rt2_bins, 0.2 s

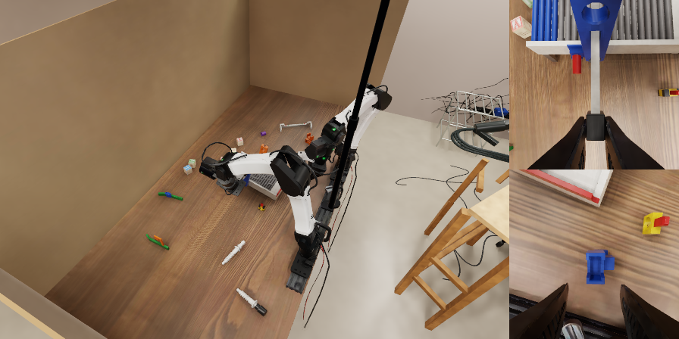R 115 -97 78, 25 9 -96, 32 -95 -1, 51. L 363 155 120, 12 -50 -86, -98 7 -18, 16. Camera -65 832 1046, 31 -62 -72, -90 -44 0

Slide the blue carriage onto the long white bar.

0 129 127 121 126 129 129 111 128 128 128 128 128 128 255
